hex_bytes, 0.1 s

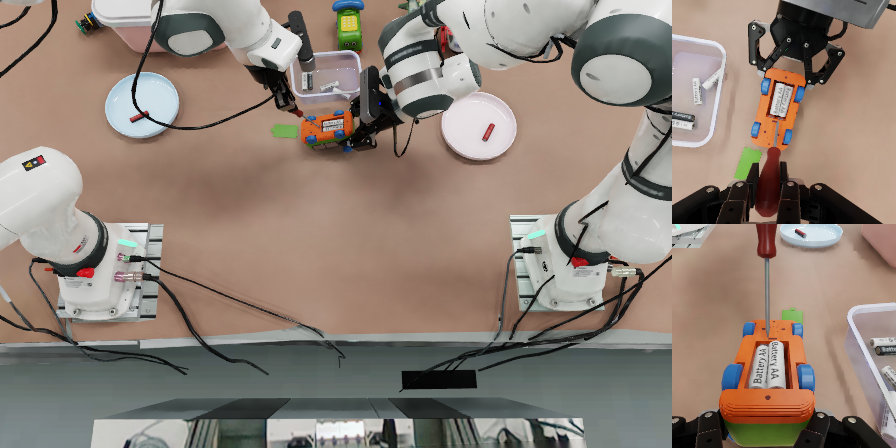R 5 983 525, -72 69 1, 1 0 100, 61. L -109 852 526, 24 97 -5, 23 -10 -97, 23. Camera 1030, -1 96 28, 100 1 0

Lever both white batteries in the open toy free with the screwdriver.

805803801800800800C30807801818800800800FF1
